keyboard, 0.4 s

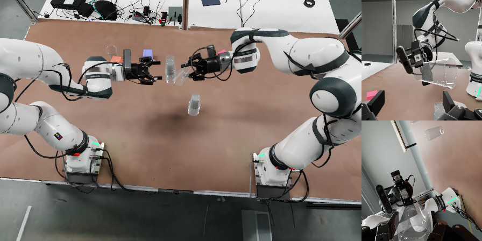R 25 794 601, -97 20 -12, 23 90 -36, 54. L -84 790 603, 99 7 12, 12 -2 -99, 90. Camera 1124, 1 92 39, 100 -1 0

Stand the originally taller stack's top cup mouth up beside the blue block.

R> k37 e8 l5 x1
